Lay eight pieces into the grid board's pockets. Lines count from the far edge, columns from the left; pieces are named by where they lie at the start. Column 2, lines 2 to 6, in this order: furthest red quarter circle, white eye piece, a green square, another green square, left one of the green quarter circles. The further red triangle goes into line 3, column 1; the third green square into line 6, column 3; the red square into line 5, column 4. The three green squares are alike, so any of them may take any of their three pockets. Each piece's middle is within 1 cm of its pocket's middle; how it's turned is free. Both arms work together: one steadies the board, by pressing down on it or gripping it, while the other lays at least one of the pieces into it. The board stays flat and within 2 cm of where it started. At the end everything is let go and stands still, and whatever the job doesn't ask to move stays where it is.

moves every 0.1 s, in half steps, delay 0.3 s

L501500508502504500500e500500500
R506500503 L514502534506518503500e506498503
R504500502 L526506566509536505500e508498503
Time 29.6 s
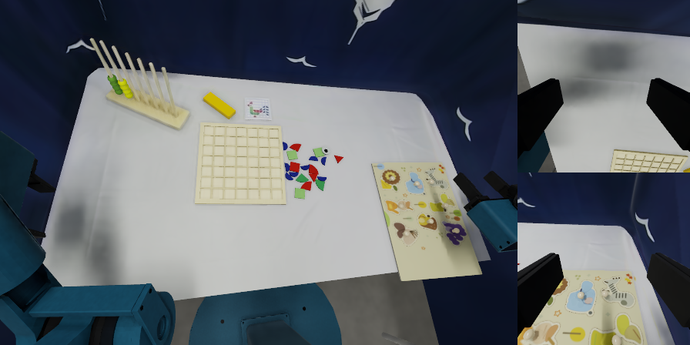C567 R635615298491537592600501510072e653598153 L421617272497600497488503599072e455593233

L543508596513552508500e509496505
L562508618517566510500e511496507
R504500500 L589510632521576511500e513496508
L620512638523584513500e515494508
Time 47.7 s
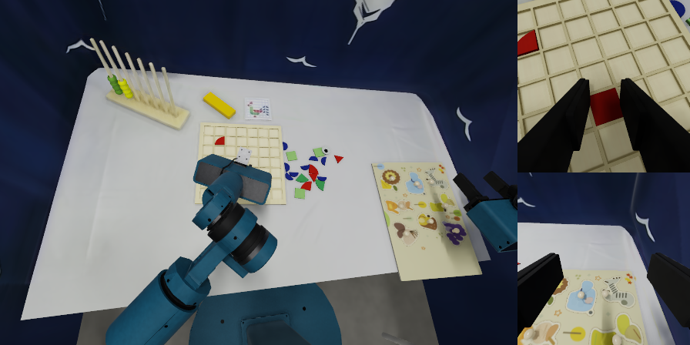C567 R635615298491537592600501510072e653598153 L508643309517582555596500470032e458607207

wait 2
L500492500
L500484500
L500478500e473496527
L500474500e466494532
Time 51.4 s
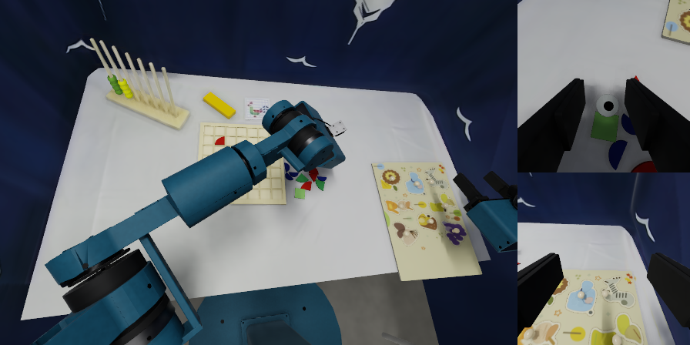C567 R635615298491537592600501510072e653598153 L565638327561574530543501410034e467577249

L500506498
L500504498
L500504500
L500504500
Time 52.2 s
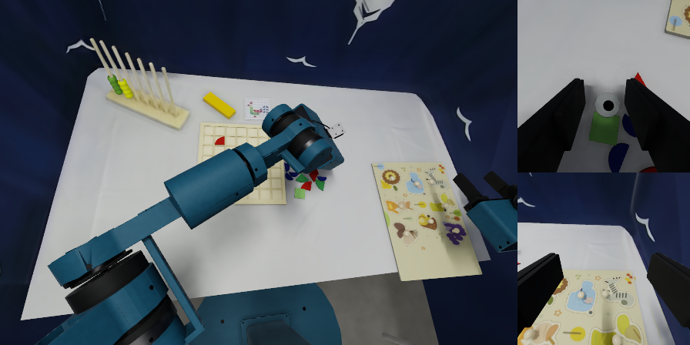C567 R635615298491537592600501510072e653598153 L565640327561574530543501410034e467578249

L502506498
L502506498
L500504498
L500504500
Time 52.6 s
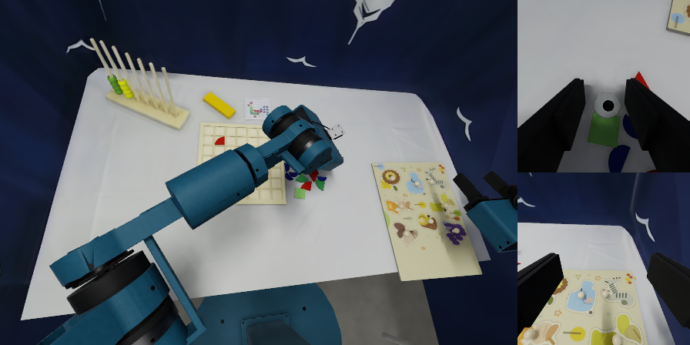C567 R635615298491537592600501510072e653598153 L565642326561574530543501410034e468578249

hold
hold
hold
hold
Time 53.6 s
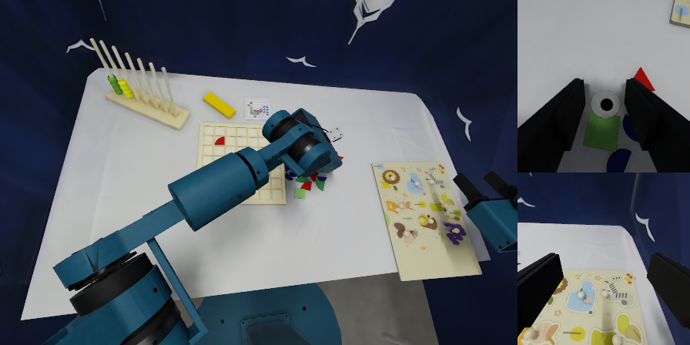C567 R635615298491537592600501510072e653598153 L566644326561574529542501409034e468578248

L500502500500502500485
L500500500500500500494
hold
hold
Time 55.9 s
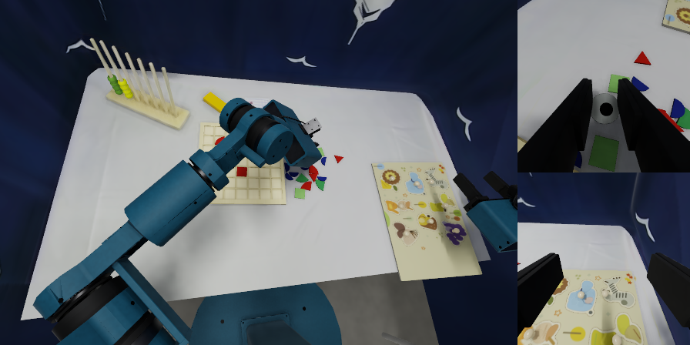C567 R635615298491537592600501510072e653598153 L543636326564571531547496412021e458590237

L337512482501484506500e465536437
L369512482501486508500e474526450
L421506484501492506500e486516470
L470502494e496506487
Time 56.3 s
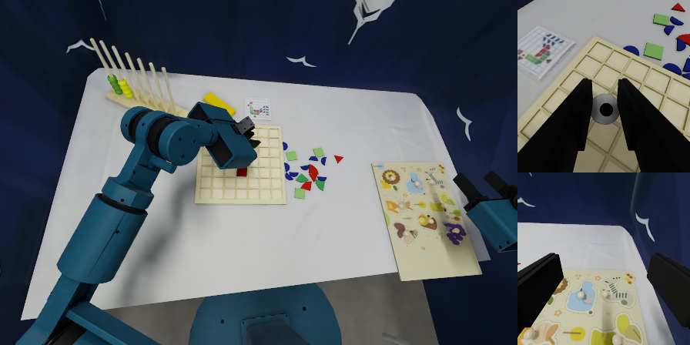C567 R635615298491537592600501510072e653598153 L505638324557572539557499418021e449600224

L494502499
hold
hold
hold
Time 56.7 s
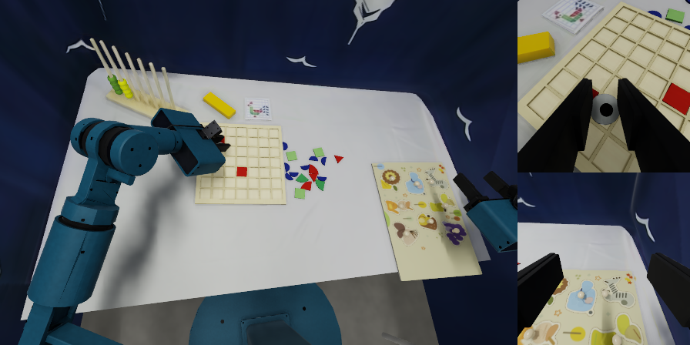C567 R635615298491537592600501510072e653598153 L495639322554573541560501420021e446603219

L500508500e498502498
L500522500e499502494
L500526498e499504494
L500514498e499502496
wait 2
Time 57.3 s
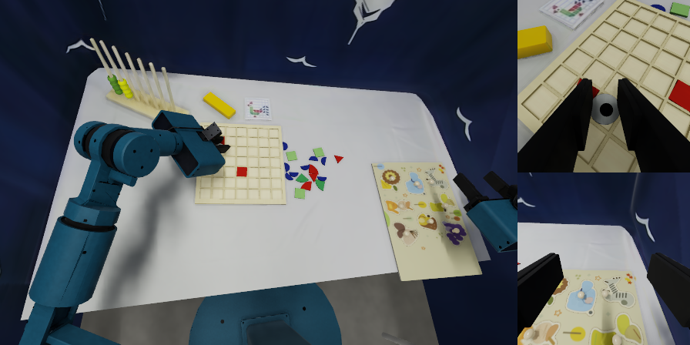C567 R635615298491537592600501510072e653598153 L495642322554573541560501420021e446603218

hold
hold
L500500500500500500514
L500500500500500500514
L500500500500500500505
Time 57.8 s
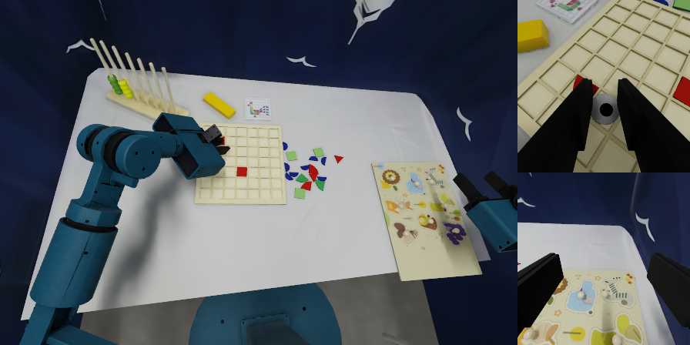C567 R635615298491537592600501510072e653598153 L495643322554574541560501420025e446603218

hold
hold
hold
L500492500
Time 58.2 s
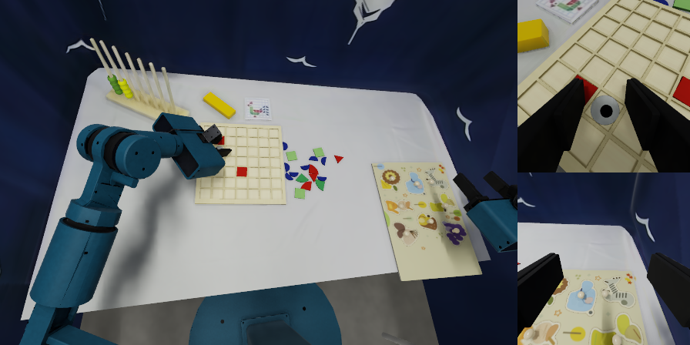C567 R635615298491537592600501510072e653598153 L495643322554574541560501420034e446603218

L500484500
L500476502e473498509
L500472502e467496510
L498478500
L500488500
hold
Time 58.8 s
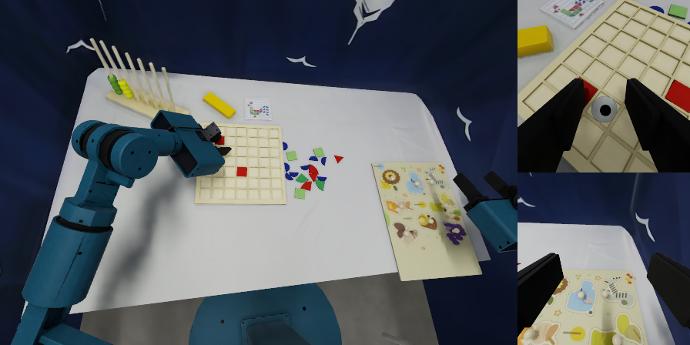C567 R635615298491537592600501510072e653598153 L494639322554574541560500420034e444603219

hold
hold
L518500502500504498500e501496508
L564498506498514498500e506484531
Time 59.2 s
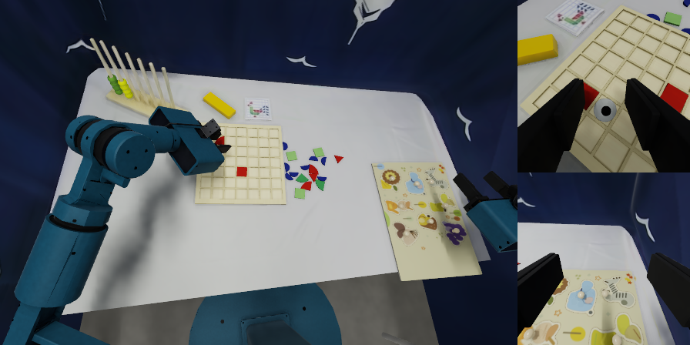C567 R635615298491537592600501510072e653598153 L494637322554574541560500420034e442602221

L614496506498526500500e515468560
L645496500498536502500e523454579
L650502490497538506500e527440590
L632510488497536510500e531432590
L604516487496532514500e532426585
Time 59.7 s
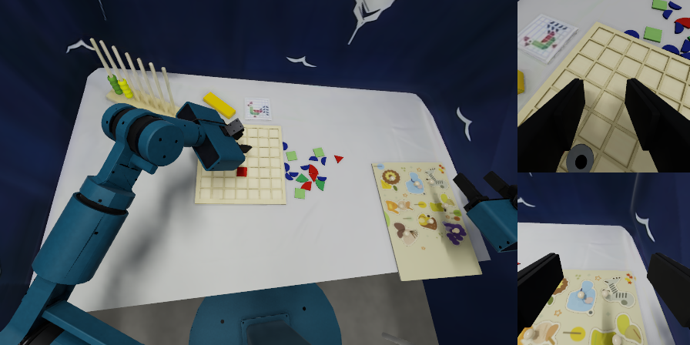C567 R635615298491537592600501510072e653598153 L516637322560574529545499411034e445596231

L567518494498524516500e530430570
L538518499500516516500e524444551
L518508504501508510500e514466530
L506502503e505486511
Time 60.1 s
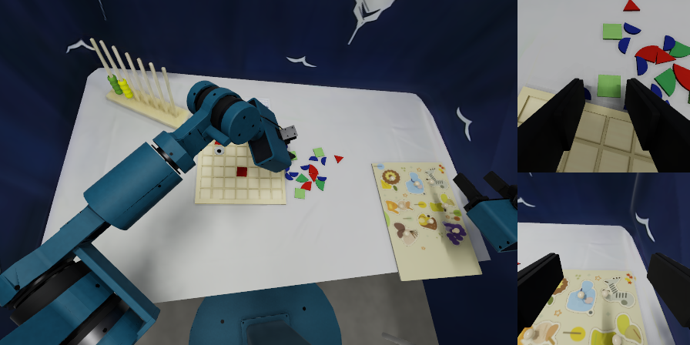C567 R635615298491537592600501510072e653598153 L539641320559580513523499403034e450583247

hold
hold
hold
hold
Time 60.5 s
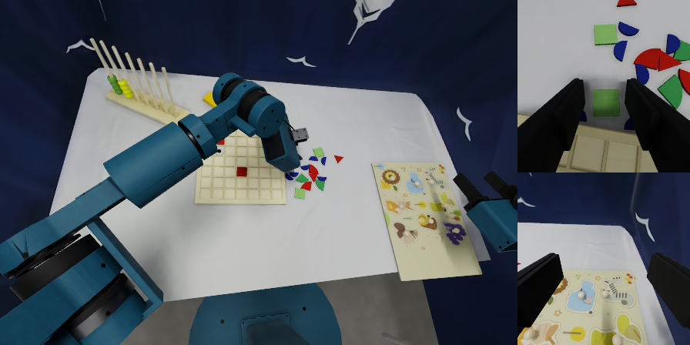C567 R635615298491537592600501510072e653598153 L541642320556582511520500402034e453577252

hold
L500502500
L502506498
L502506498
L502504498
L502504498
L502504500
L500504500
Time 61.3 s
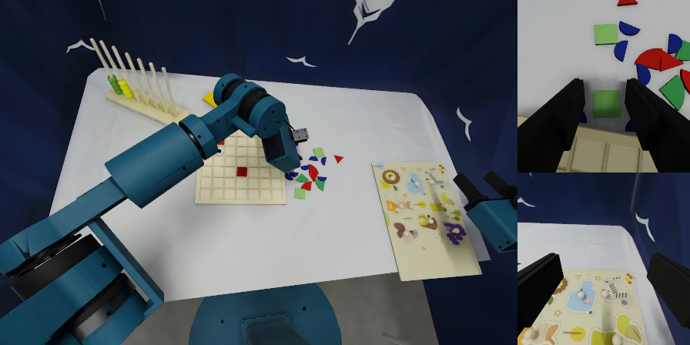C567 R635615298491537592600501510072e653598153 L542642320556582511520500402034e453577252

hold
hold
hold
hold
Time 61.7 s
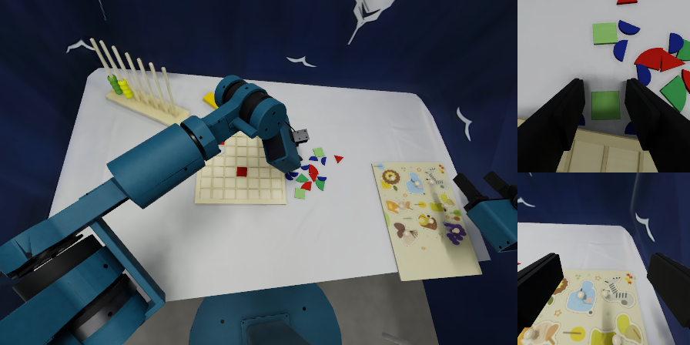C567 R635615298491537592600501510072e653598153 L542644320556582511520500402034e454577252

L500504498
L500510498
L500510500
L500508500
L500502500500502500485
L500500500500502500485
L500500500500500500494
L500500500500500500500
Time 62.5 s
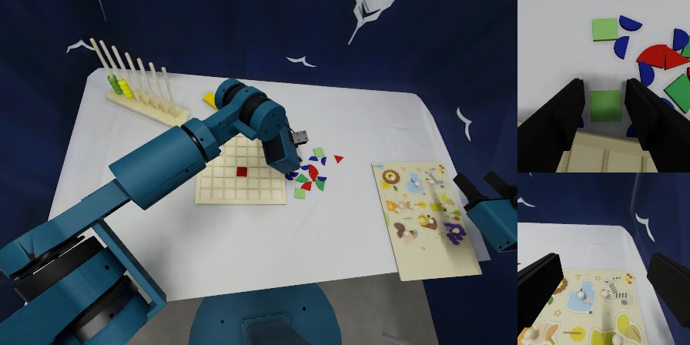C567 R635615298491537592600501510072e653598153 L542644321556582512519501402026e454578252

L502504498
hold
hold
hold
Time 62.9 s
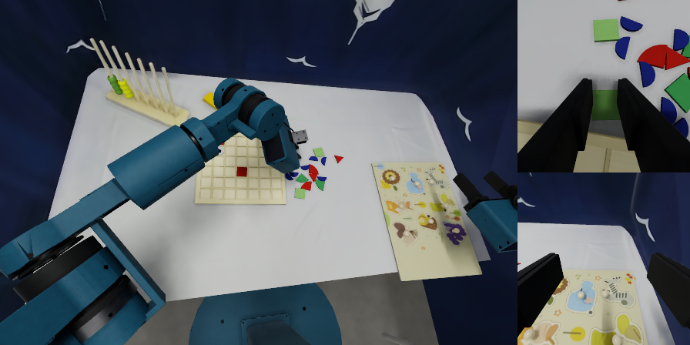C567 R635615298491537592600501510072e653598153 L542644321556582512519501402021e454578252

L500496500500500500514
L500490498500500500514
L500488500500500500505
L500488500
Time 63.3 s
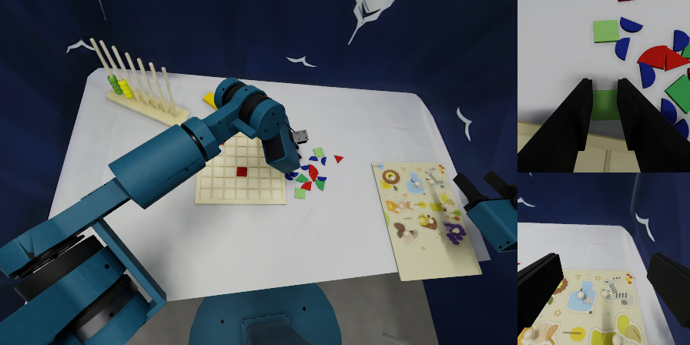C567 R635615298491537592600501510072e653598153 L542644321556582511519501402029e454577252

L500492500
L500496500
hold
hold
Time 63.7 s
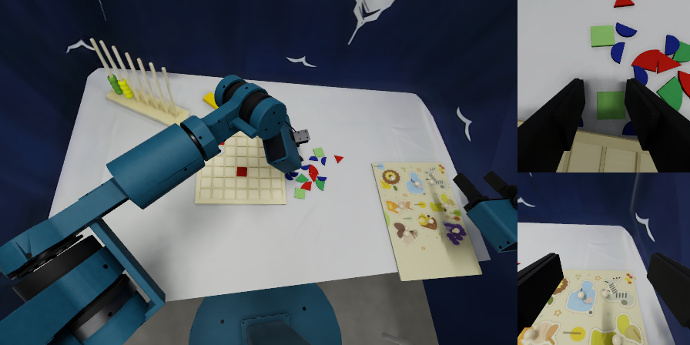C567 R635615298491537592600501510072e653598153 L542642320556582511519500402034e454577252

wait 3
L500502498
L500504496500498500500
L500504496
L500504496500498500500
L500504496
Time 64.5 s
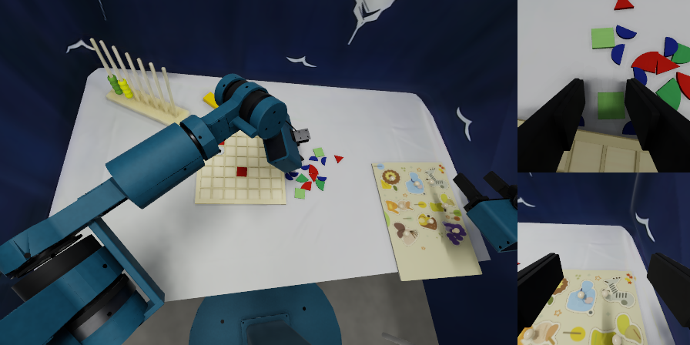C567 R635615298491537592600501510072e653598153 L542642320556582511519500402034e453578252

L500504496500498500500
L500502496
L500504496500498500500
L500504496
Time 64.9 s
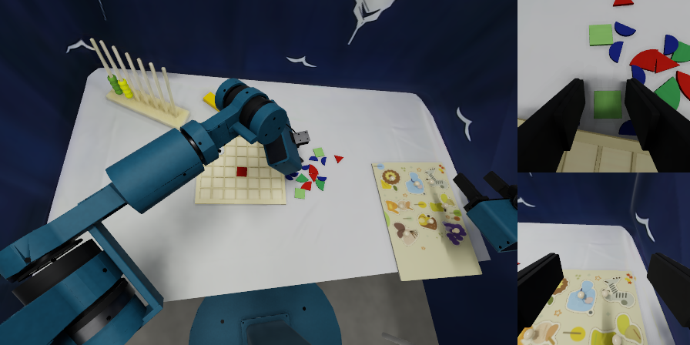C567 R635615298491537592600501510072e653598153 L542643319556582512521500402034e453579251

L500502496
hold
hold
hold
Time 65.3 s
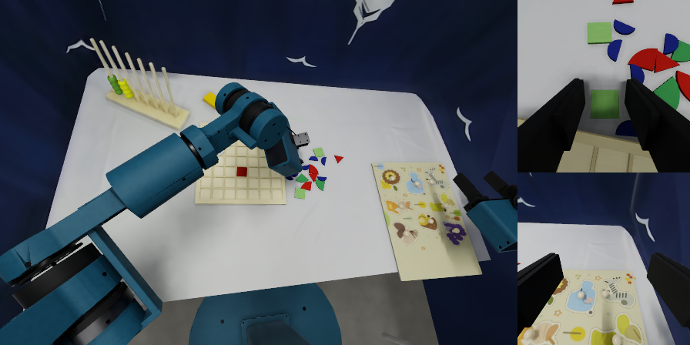C567 R635615298491537592600501510072e653598153 L543643318556582513522500402034e453580250

L500504500500498500500
L500508500
L500508500
L500504500
L500502498500500500486
L500502500500500500486
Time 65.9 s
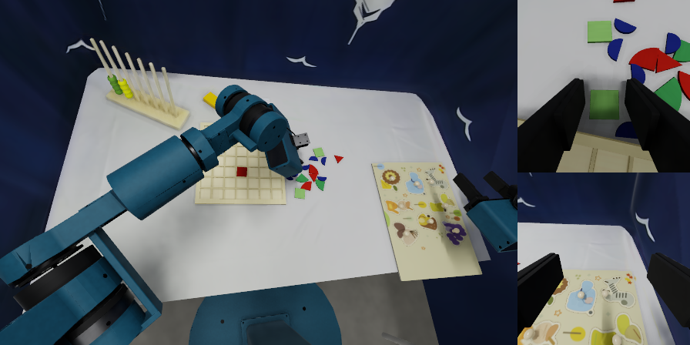C567 R635615298491537592600501510072e653598153 L542644319555582513523500403034e453580250

L500502500500500500494
hold
hold
hold
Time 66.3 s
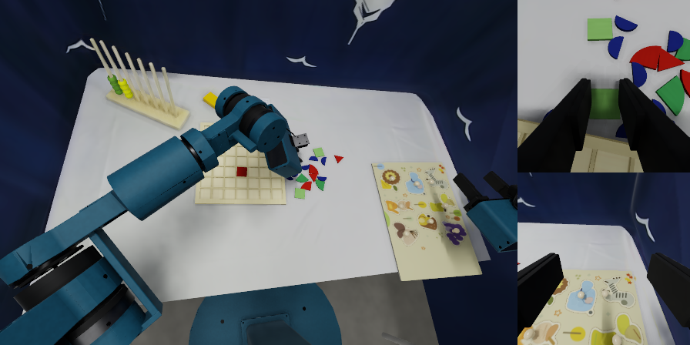C567 R635615298491537592600501510072e653598153 L543644319556582513523500403023e453580250

L500492500
L500484500
L500476500
L500474500
L500476500
L500488500
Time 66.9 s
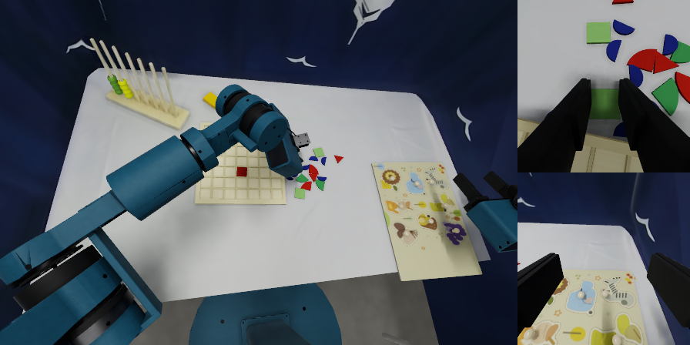C567 R635615298491537592600501510072e653598153 L543641318556582513523500403023e452580250

hold
hold
hold
L493498495e497506494
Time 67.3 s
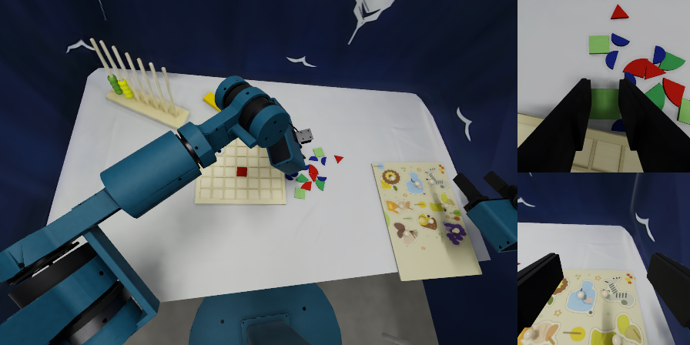C567 R635615298491537592600501510072e653598153 L543639318556582513523500403023e452580250

L474496483498506498500e490522481
L448494467498514498500e485540462
L416496460498516498500e481552445
L395496453500514496500e478558433
L378502447500512498500e479558427
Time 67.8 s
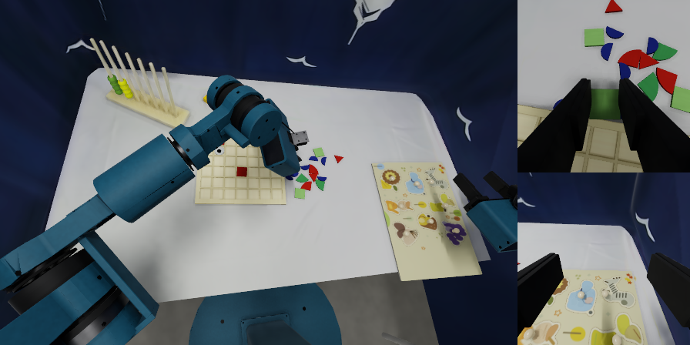C567 R635615298491537592600501510072e653598153 L537638314556582510517500401023e450585245

L373508448500510500500e482548431
L395510453500508502500e487536444
L433510468e492522465
L477504487e496510485
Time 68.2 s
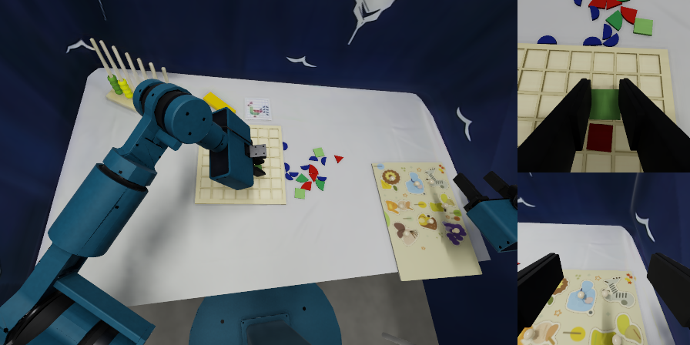C567 R635615298491537592600501510072e653598153 L511638303557582503506500400023e446595233

L496502500
hold
hold
hold
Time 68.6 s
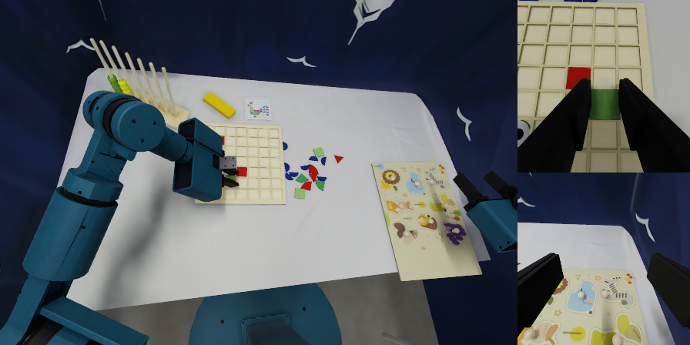C567 R635615298491537592600501510072e653598153 L502639299557582502504500400023e444599227

L500508500e499502496
L500524500e499504494
L500526500e499504494
L498512498e499502496
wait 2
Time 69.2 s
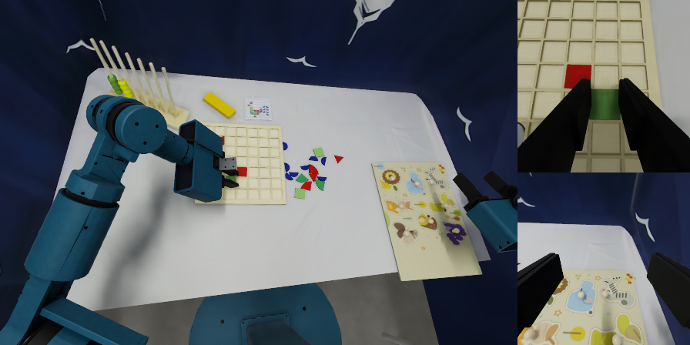C567 R635615298491537592600501510072e653598153 L503643299557582502504500400023e444599227

hold
hold
L500500500502500500512
L500500500502500500512
L500500500500502500505
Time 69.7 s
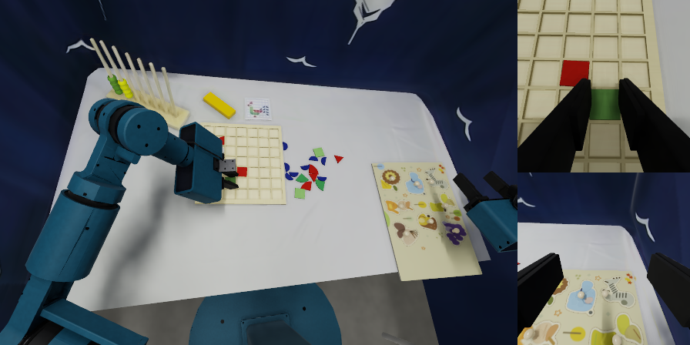C567 R635615298491537592600501510072e653598153 L502643299557582503504500400026e444599226

hold
hold
hold
L500492500
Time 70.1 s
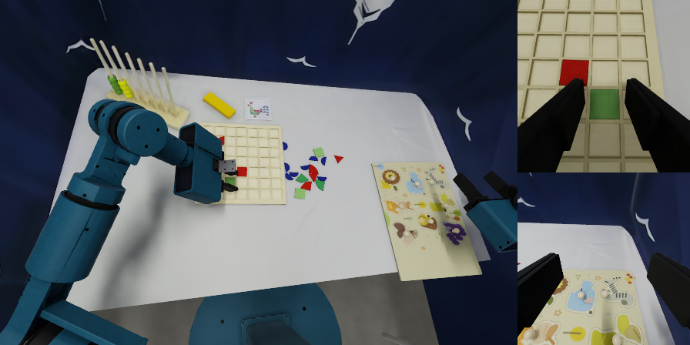C567 R635615298491537592600501510072e653598153 L502643299557582502504500400034e444599226

L500484500
L502478500
L502474500e476494511
L500476502e470492512
L496490501
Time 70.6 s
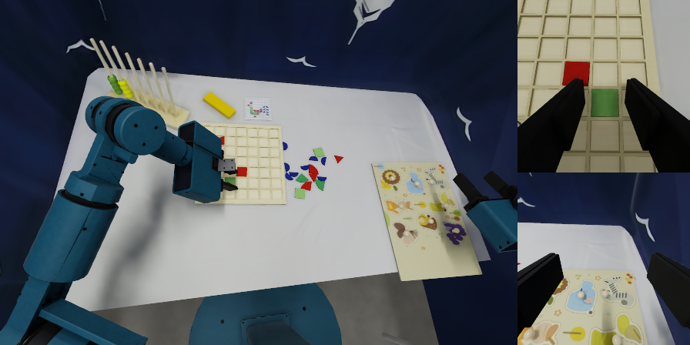C567 R635615298491537592600501510072e653598153 L502641299557582503504500400034e443599227

hold
hold
hold
L520500500e505498505
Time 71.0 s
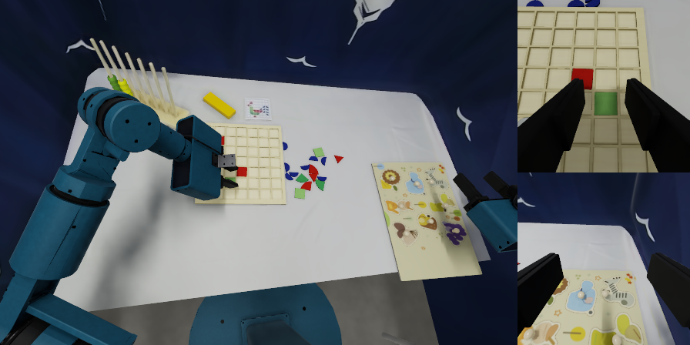C567 R635615298491537592600501510072e653598153 L502637299557582503504500400034e441598229

L575506499498504498500e522490517
L630510492498508498500e539482531
L657514481498510500500e550474538
L656514475500512500500e554472539
L628514471502512502500e546474532
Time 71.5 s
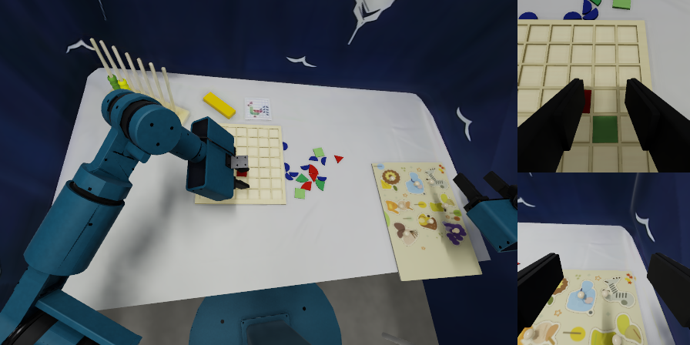C567 R635615298491537592600501510072e653598153 L521639298558582500501499400034e446595233

L577510481502506502500e530482520
L529504491e511494507
L504500499
hold
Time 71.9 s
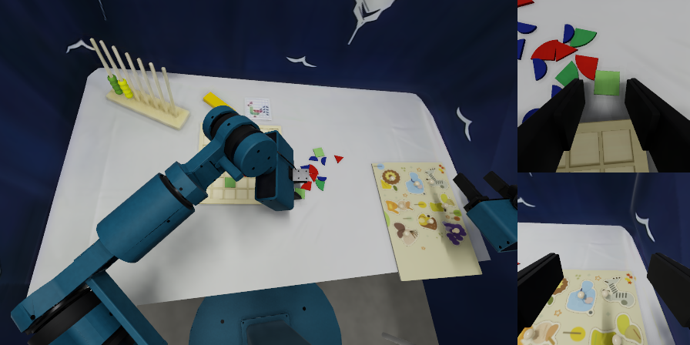C567 R635615298491537592600501510072e653598153 L544642293557582497495500400034e453591238

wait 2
L500502500
L498504500
L498504500
L500504502e484492512
L500504502e482492514
L496506501
L498504502
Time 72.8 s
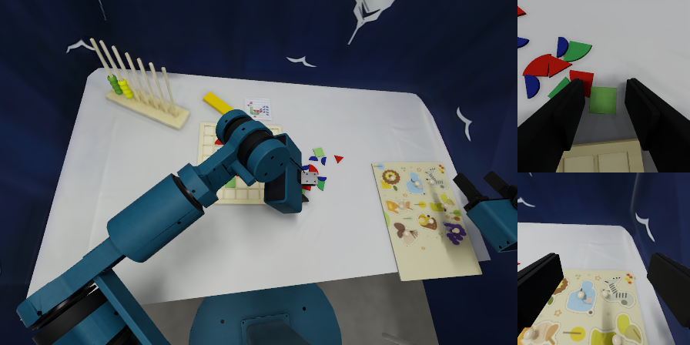C567 R635615298491537592600501510072e653598153 L545642294558582497495500400034e454591239

L498504502
L498506500
L498506500
hold
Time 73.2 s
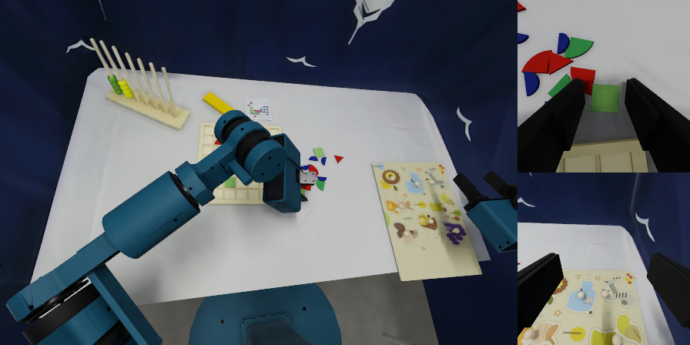C567 R635615298491537592600501510072e653598153 L544643294557582497495500400034e452590240

hold
Le491496505
Le491496505
hold
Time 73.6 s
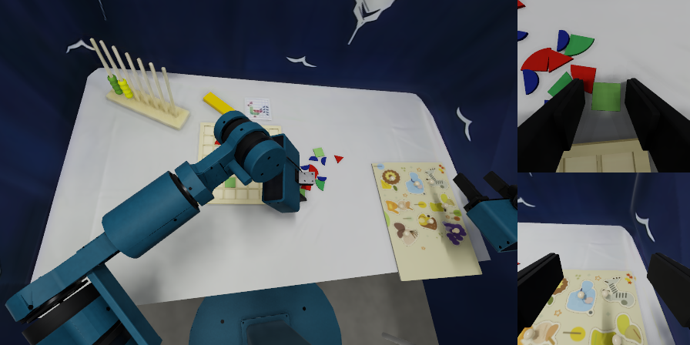C567 R635615298491537592600501510072e653598153 L544644294557582497495500400034e452590240

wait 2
L502502500
L504504499
L502504498
L500506500
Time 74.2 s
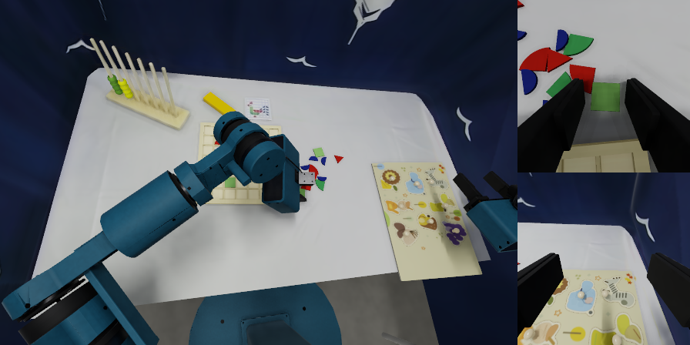C567 R635615298491537592600501510072e653598153 L544644294557582497495500400034e451590240

L500504500500500500485
L500500500500500500485
L500500500500500500494
hold
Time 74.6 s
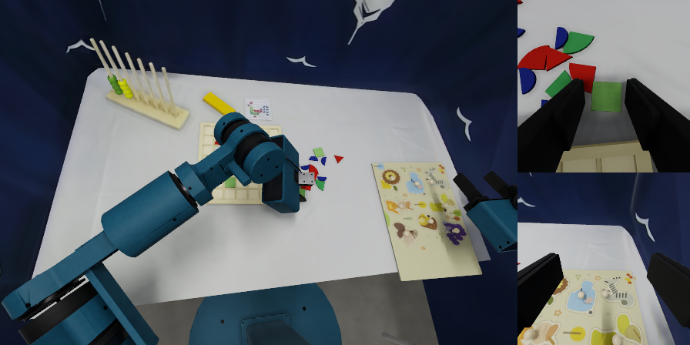C567 R635615298491537592600501510072e653598153 L544644295557582498495500400025e451589240

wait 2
L502492500
L500484500
L500478500
L500474500
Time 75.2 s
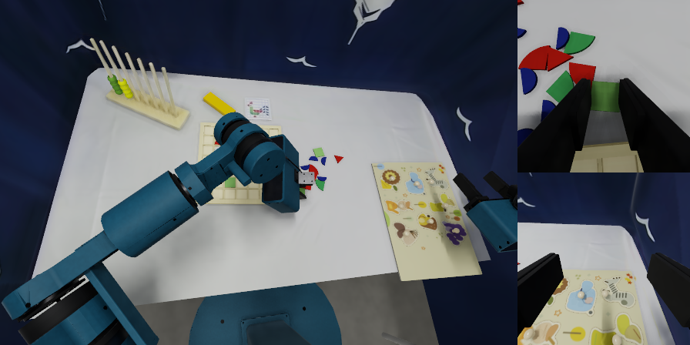C567 R635615298491537592600501510072e653598153 L544644294557582497495500400023e451589241

L500476500
L500488502
L502498502
hold
